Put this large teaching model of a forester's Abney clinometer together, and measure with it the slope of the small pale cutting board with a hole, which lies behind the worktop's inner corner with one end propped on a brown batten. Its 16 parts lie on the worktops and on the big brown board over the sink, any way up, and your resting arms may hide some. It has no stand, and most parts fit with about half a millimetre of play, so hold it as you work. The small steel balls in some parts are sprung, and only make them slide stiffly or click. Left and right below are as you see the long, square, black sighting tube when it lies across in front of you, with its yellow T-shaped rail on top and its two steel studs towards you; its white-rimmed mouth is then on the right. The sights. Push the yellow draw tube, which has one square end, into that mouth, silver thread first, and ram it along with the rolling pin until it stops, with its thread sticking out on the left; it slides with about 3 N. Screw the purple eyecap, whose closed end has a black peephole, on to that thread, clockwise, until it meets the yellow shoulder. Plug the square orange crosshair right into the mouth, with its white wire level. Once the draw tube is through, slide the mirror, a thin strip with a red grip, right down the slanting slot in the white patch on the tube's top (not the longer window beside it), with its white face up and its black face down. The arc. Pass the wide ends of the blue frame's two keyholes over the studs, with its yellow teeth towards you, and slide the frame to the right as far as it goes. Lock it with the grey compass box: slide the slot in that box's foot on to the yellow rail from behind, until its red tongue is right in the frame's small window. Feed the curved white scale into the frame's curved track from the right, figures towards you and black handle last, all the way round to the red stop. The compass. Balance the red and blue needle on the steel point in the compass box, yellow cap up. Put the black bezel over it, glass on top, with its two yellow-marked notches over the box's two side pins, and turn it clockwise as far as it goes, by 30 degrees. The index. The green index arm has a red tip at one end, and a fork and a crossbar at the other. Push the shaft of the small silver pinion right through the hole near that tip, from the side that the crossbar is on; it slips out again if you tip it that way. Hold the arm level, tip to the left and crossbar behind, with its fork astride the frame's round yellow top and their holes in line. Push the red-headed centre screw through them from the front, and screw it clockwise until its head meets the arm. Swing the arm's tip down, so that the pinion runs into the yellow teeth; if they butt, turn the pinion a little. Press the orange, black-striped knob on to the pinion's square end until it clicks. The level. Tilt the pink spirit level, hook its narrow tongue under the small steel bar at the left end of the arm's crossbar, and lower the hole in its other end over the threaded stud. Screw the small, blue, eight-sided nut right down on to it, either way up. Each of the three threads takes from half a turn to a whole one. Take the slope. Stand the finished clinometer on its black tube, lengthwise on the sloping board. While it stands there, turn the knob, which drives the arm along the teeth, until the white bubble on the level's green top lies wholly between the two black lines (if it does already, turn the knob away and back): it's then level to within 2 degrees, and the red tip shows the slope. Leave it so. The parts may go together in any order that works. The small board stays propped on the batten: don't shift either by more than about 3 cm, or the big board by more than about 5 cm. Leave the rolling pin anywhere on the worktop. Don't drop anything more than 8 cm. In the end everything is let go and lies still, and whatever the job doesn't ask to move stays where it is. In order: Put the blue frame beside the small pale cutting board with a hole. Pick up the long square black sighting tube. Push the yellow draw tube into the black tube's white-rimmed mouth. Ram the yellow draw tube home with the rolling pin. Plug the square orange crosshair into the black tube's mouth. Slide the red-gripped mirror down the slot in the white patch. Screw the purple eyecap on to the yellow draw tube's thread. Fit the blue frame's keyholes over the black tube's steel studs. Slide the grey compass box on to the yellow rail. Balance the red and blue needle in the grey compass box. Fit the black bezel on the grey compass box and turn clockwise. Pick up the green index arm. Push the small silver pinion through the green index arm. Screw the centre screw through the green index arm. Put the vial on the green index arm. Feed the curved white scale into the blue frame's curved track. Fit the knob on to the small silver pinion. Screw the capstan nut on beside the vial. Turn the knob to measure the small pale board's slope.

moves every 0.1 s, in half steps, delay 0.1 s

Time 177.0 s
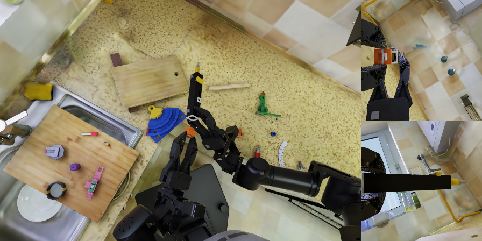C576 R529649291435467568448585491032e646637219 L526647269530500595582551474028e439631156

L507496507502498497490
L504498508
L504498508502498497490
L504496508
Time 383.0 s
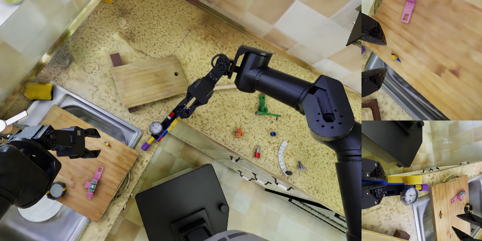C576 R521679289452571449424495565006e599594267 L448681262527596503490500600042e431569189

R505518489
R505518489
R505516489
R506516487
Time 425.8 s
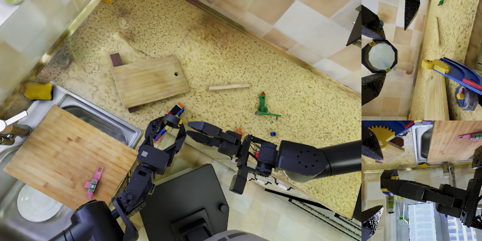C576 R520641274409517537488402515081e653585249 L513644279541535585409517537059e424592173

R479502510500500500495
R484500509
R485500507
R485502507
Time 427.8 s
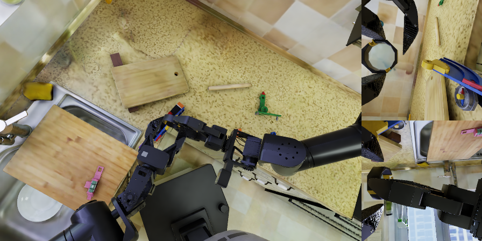C576 R511643278409517537488402515076e643586256 L513644279541535585409517537059e424592173

R492500502
R495500504502500501460
R498500503502500501460
R499500502500500500460
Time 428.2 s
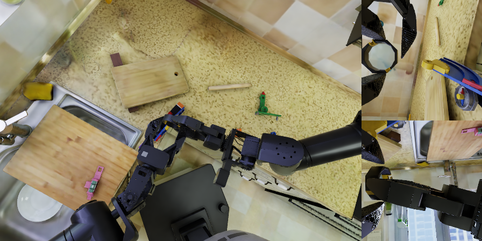C576 R510643278409516537488402514059e642587257 L513644279541535585409517537059e424592173

R498500499500500500460
R498500499500500500460
R498500499500500500460
hold
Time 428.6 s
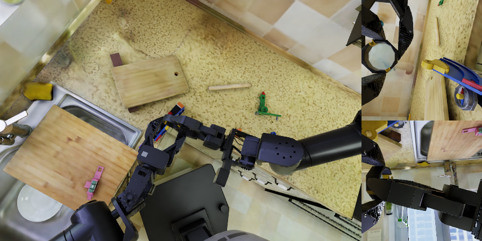C576 R510643278409516537488402514059e642587257 L513644279541535585409517537059e424592173

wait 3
L502500501501500498516
L502500501501500498516
L502500501500500500514
L499500502500500500506
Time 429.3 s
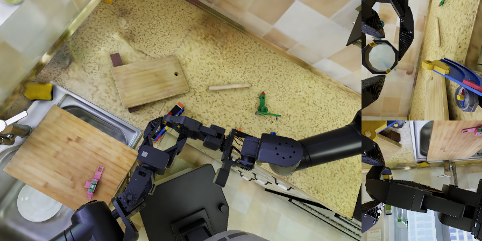C576 R509643278409516537488402514059e642587257 L513644279541534585409517537072e424592173

hold
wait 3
L495498489
L490494479503498499500
L488492472
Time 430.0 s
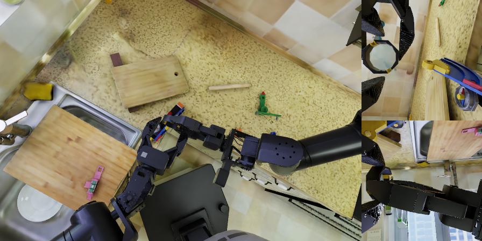C576 R509643278409516537488402514059e642587257 L512643278541533585409517537073e423592171

L490496476
L490498476506500499508
L489496473509500497508
L486504468506498495507
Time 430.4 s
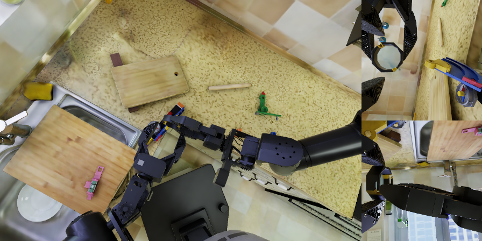C576 R509643278409516537488402514059e642587257 L510642273541529587409516537078e422592165

L487502469508498496500
L489502470507498497500
L490504472505498496500
L491500474505498496500
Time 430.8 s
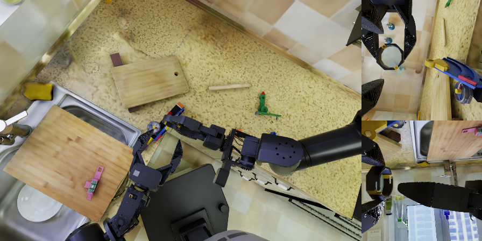C576 R509643278409516537488402514059e642587257 L508641269540523589409516537081e422594160

L494504481
L494502484504500498500
L494498484507500497500
L493504483
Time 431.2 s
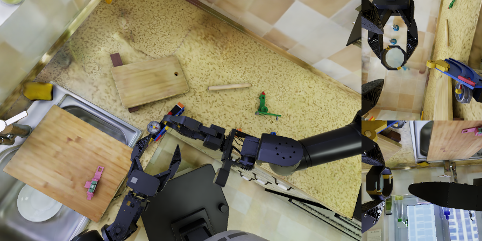C576 R509643278409516537488402514059e642587257 L507640265540519590409516538081e421595156

L493504485503498499500
L495500487504498498500
L495502487504498498500
L494504488
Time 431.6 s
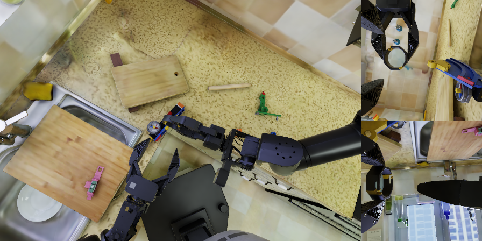C576 R509643278409516537488402514059e642587257 L506640263540516590409516537081e422596153

L494504488501500498500
L494502491503500499500
L494502491
L496502492501498498500
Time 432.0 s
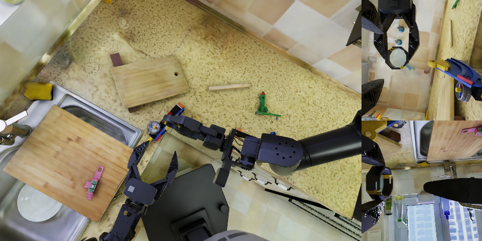C576 R509643278409516537488402514059e642587257 L505640261540514591409516538081e422596152

R500500500480504508490 L498504496505498496500
R500500500460508516490 L501508496508498496500
R501498503453510519490 L502514497507498497500
R501498506453510519490 L502514497507498497500
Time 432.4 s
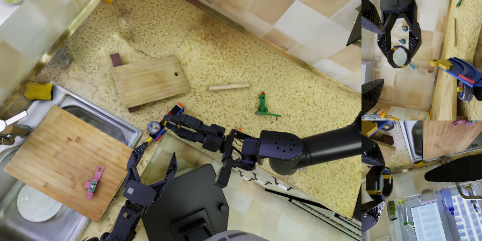C576 R509643278409517537498407537059e644588256 L504641260538508592408516537081e422598153

R501498506472506512490 L502510497
R502500504472506512490 L502510497504500498500
R500502500459508518490 L501506498508500496500
R501502503453510519490 L501512498509498497500
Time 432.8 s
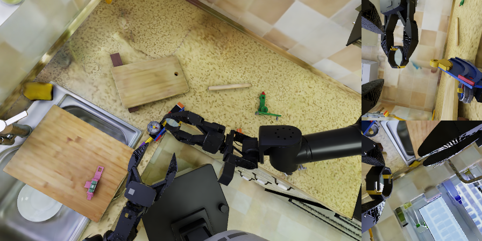C576 R509643278409516537508418557059e645590254 L505641260538503592409516537081e423601155

R502504504453510519490 L502514497508498498500
R501502503470506511490 L504508498e506520502
R502504504449510521490 Le503510495
R500500500417514535490e511534484
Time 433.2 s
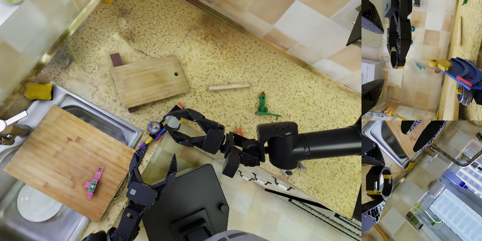C576 R509643278409516537522441578059e647593253 L505643259537499593408516537081e424604157

R505508503403518538490e511540481
R503508502402518537490
R501506498403518538490
R501504498405518539490
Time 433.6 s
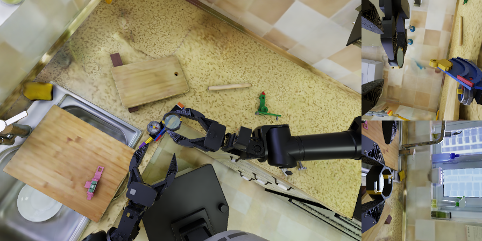C576 R510642279409517538540511591059e648599250 L505643259537499593408516537081e424605156

R499506494402516539490
R497504493402516539490
R496500492404518541490
R497498491404518541490
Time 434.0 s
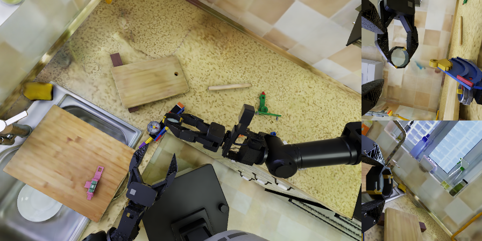C576 R510644279409518538537577552059e649603248 L505643259537499593408516537081e424605156

R497498491403516542490
R498494496404516541490e513518482
R497492498445510523490e507514486
R498490499487504508490
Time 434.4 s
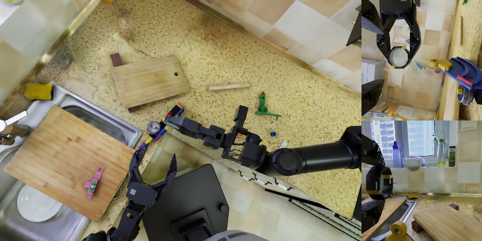C576 R510644278409518537515598489059e650606245 L505643259537499593408516537081e424605156

R499496497
hold
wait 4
L506500519501500498496
L514500539
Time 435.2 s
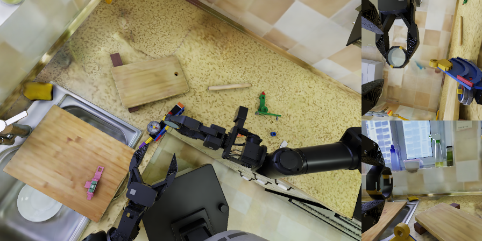C576 R510643278409517537513598486059e651607245 L505643260537499593408516537081e424605157

L522498556
L523496558
L518496544
L515496535
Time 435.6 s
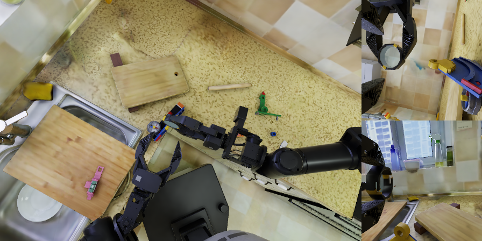C576 R510643278409517537513598486059e651607245 L509643269537498593409516537078e426608165

L512500532
L512498532
L508498527
L504498515
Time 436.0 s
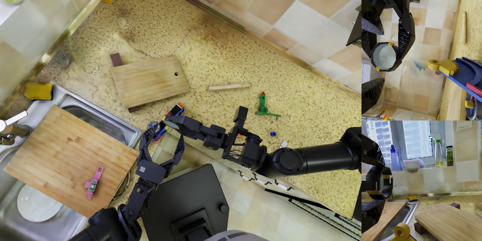C576 R510643278409517537513598486059e651607245 L511643275537498593409516537078e428609170

L504498512
L505500513
L507498517
L506498516
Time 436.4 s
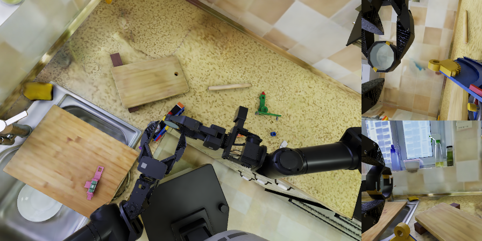C576 R510643278409517537513598486059e651607245 L512643277537498593409516537078e429609172

L504498515e505508503
L503500514e503508502
L502500508498500499460
L502500504498500499460
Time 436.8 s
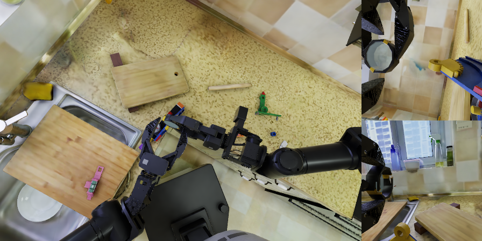C576 R510643278409517537513598486059e651607245 L513643280537498593409516537074e429610173

L502498501500500500460
L501498503501500498460
L501498503501500498460
L501498503500500500460
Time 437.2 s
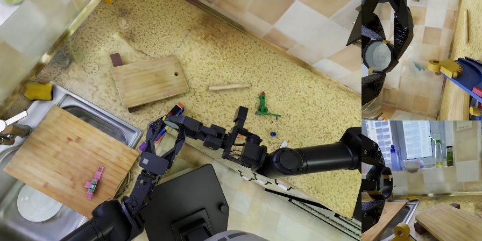C576 R510643278409517537513598486059e651607245 L513643280538498593409517537059e429610173

hold
hold
hold
hold
